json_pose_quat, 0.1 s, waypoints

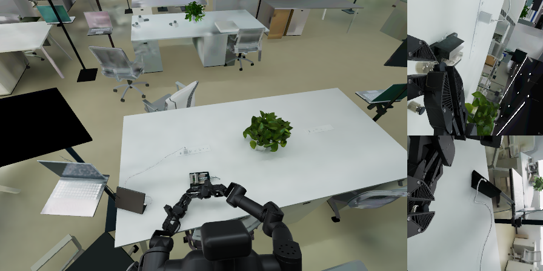R 480 142 85, 10 92 -39, 99 -10 0, 17. L 477 141 52, 87 -48 -6, -43 -82 37, 21. Camera -50 78 1301, 65 -3 -76, -3 -100 2
{"right": {"position": [0.480, 0.142, 0.085], "rotation": [0.371, -0.618, -0.557, -0.412], "gripper": 0.017}, "left": {"position": [0.477, 0.141, 0.052], "rotation": [0.295, 0.725, -0.043, 0.621], "gripper": 0.021}}

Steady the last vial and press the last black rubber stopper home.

{"right": {"position": [0.484, 0.140, 0.084], "gripper": 0.000}, "left": {"rotation": [0.297, 0.724, -0.044, 0.621], "gripper": 0.000}}
